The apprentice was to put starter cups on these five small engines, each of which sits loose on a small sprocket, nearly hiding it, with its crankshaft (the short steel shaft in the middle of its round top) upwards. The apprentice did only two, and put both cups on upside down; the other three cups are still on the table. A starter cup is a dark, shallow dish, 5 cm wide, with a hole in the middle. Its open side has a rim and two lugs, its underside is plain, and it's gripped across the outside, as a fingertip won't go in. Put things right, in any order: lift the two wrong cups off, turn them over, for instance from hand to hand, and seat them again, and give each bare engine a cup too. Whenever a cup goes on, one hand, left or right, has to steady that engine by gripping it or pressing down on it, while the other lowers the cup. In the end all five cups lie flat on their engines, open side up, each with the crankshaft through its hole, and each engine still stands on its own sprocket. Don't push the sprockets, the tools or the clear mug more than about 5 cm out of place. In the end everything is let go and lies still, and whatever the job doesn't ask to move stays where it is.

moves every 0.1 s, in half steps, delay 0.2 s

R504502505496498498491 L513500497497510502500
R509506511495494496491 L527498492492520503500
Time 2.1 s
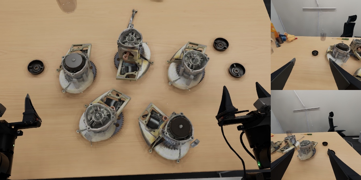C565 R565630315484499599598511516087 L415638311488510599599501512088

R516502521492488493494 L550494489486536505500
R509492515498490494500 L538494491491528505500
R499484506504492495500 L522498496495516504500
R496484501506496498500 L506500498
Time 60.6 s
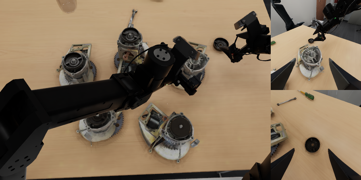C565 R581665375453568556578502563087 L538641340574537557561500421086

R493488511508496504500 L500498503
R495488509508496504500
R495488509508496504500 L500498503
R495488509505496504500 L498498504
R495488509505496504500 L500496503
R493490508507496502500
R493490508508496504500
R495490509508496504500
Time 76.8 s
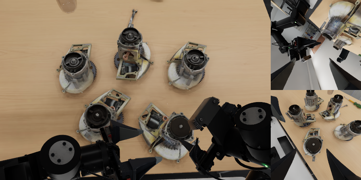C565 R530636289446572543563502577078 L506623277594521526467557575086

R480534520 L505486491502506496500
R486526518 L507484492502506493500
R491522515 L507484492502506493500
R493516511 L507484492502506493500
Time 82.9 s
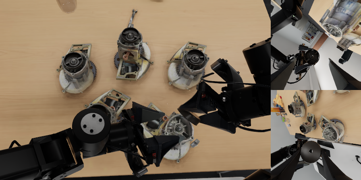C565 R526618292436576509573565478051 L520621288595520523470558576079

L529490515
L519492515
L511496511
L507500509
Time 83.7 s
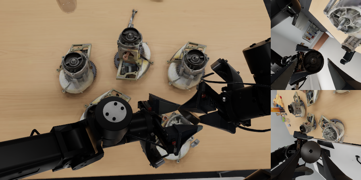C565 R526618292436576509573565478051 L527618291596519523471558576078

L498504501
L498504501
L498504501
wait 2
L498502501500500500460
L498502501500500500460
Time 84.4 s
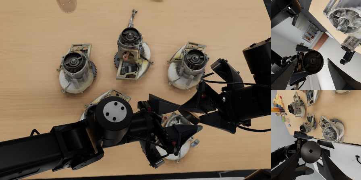C565 R526618292436576509573565478051 L527618291595519523470558576078

L500502500500500500460
L502500499500500500460
L502500499500500500460
L500500497500500500460
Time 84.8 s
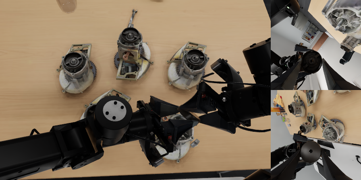C565 R526618291435576509573565478051 L527618292595519524469558576051

R501500502499500498538
R501500502499500498538
R518482506502498499532
R534464511503498500512
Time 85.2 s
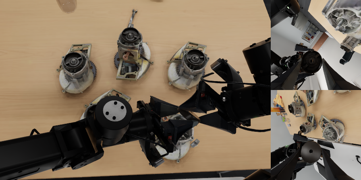C565 R527617292435576509573565478081 L527618291595520523470558576051

R541438506528478501500 L488508491492496496490
R536424497551458501500 L478518482484490495490
R524448489570442502500 L478516484459478486490
R513482485578436503500 L479506493440466478490
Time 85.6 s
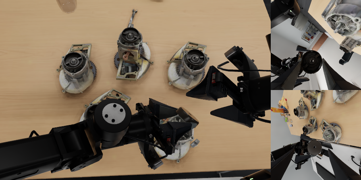C565 R533606295432572517573569502087 L525622289594521525467563570051

R509516485581436503500 L482504499424456473490
R508532491586436504500 L480506500417454471490
R507548492584438503500 L478512502415452472490
R504554492581438503500 L477518500414452474490
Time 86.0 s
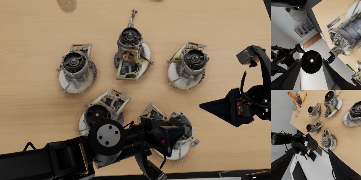C565 R536610292423560522560555558087 L522623287589522539466590528051

R503572490576442504500 L476518498414452474490
R503586490572446505500 L478516497412452472490
R498596491565452505500 L479514499414452471490
R494600495559458505500 L478516497414452474490
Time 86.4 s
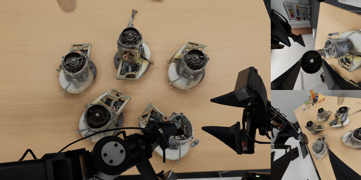C565 R537625291415549519534524591087 L518627286580533550480594471051

R487572500544472504500 L478516497414452474490
R482544504528484503500 L476518496414452474490
R482518504514492505500 L477520493414452474490
R486510501 L477520493415452475490
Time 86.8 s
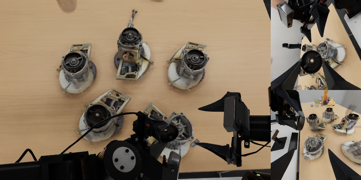C565 R535638291412544516519502598087 L515629285573546551504572430051

R492502499 L480518490419456474490
R496500498 L480518490423458476490
R498500497 L484514492435464482490
R496500495 L488508494448470485490
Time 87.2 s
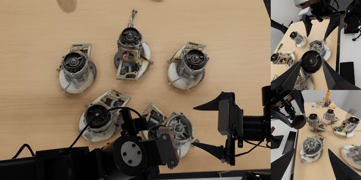C565 R534639291411543516518499598087 L511633283566561543537524410051

R498500494 L492504496463480488490
R499500496 L494504495474486492490
R498500494 L498500497486492495490
R498500494 L500498500495496496490
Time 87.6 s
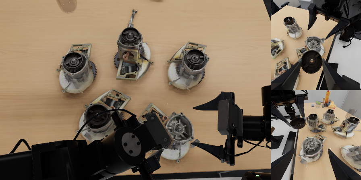C565 R534640291411543516518500598087 L509634282565566538548503412051

R498498494
R498500494 L500496500
R498500494
R498500494
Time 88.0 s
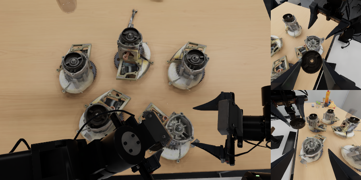C565 R534640291411543516518500598087 L509634282565566538549501413051

R499498496
R499500496
R498500494
R496498495
R496498495
R499498496
R499500496
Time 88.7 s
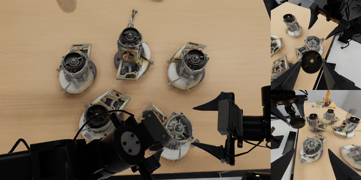C565 R534640291411543516518499598087 L509634282565566538549501413051

R498500494
R498498494
R498498494
R486520498498500501500
R474544502500502500500
R475554510
R480554513
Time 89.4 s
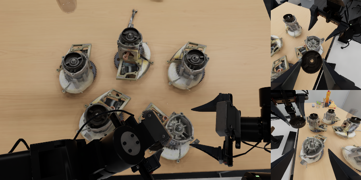C565 R531645291411542516517499599087 L509634282565566538549501413051

R487544510
R492538509
R496526505
R498518501
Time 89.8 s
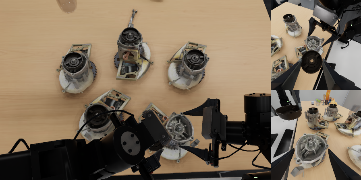C565 R529652292411543517518499598087 L509634282565566538549501413051

R500510500
R500506500
R500504500
R500504497
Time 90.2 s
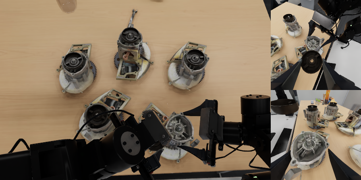C565 R528654293411542517519499598087 L509634282565566538549501413051

R500504497
R500504497
R500504497
R502504499
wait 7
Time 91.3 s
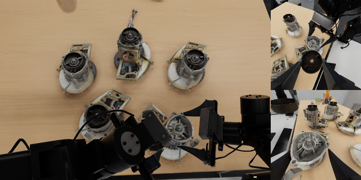C565 R528654292411543517519500598087 L509634282565566538549501413051

hold
R500500500500500500466
R500500500500500500466
R500500500500500500478
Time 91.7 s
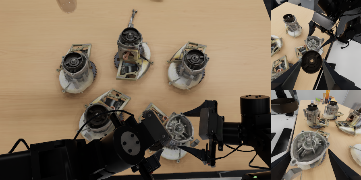C565 R528655292411543517519500598075 L509634282565566538549500413051

R500500500500500500486
R498500501500500500486
R498500501500500500486
L517502512
L534506521
L559512533
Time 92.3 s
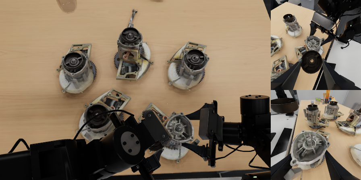C565 R528655292411543517518500598068 L511634283565565538550500414051

L575514538
L571512536
L559508530
L539506518
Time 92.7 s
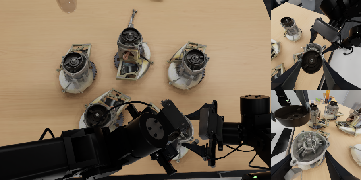C565 R528655292411543517518500598068 L523636291565566539551500414051

L526506510
L512506503
L506504501
L503502498
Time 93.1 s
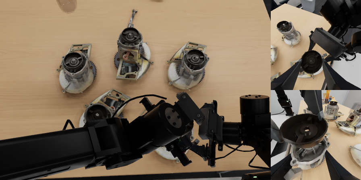C565 R528655292411543517518500598068 L527637293565565539551500414051

L503502498
hold
hold
hold
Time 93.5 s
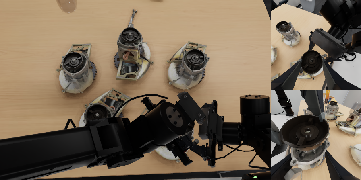C565 R528655292411543517519500598068 L528637293565565538550500414051

L502510496
L503518498
L502524499
L499526498
L499522498
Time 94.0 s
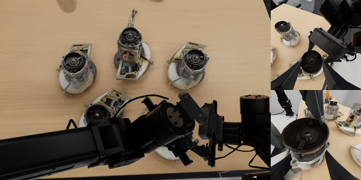C565 R528655292411543517519500598068 L528640293566565538550500413051

L499520498
L499520498
L499520498
L499518498
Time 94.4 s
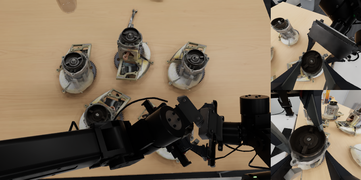C565 R528655292411543517519500598068 L528643293566565538550500413051

L499512498
L497508500
L497506500
L498506497
